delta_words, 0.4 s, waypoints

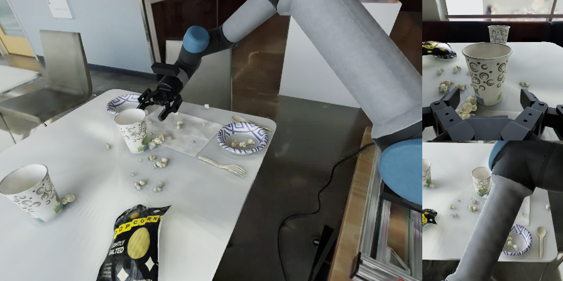R -211 384 632, -44 31 -84, -89 1 46, 85. Camera 457, -3 62 79, 100 4 0

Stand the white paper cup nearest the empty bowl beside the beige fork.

R left 30 down 15 near 70 tipaway 0 open 1
